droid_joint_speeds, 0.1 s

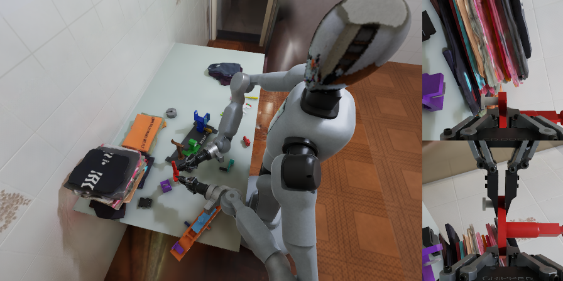R joints -7 75 -95 81 -1 -9 55, 458 200 141, 53 84 12, 18 -25 95, 9. L joints 105 -39 -15 -122 -115 -32 4, 433 240 157, 97 -11 -21, 18 -25 95, 10. Camera 134 540 1041, 21 -53 -82, -93 -38 0

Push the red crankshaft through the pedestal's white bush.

[0.02, 0.02, -0.01, -0.01, -0.03, 0.00, -0.02, 1.00, 0.00, 0.01, 0.00, 0.00, 0.01, 0.01, 0.01, 1.00]
